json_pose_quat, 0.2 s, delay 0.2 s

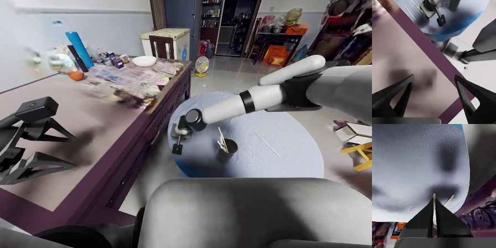R 438 74 57, 37 -8 -92, 22 98 0, 4. L 210 360 285, 27 -42 -86, -85 -53 0, 89. Base. Camera 63 62 531, 70 0 -71, 0 -100 0
{"right": {"position": [0.438, 0.074, 0.057], "rotation": [0.193, 0.106, 0.975, -0.021], "gripper": 0.004}, "left": {"position": [0.210, 0.360, 0.285], "rotation": [0.126, 0.846, -0.466, 0.227], "gripper": 0.089}, "base": [0.000, 0.000, 0.000]}

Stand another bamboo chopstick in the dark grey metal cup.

{"right": {"position": [0.443, 0.076, 0.071], "rotation": [0.200, 0.107, 0.974, -0.018], "gripper": 0.000}, "left": {"position": [0.210, 0.361, 0.285], "rotation": [0.125, 0.846, -0.466, 0.227]}}
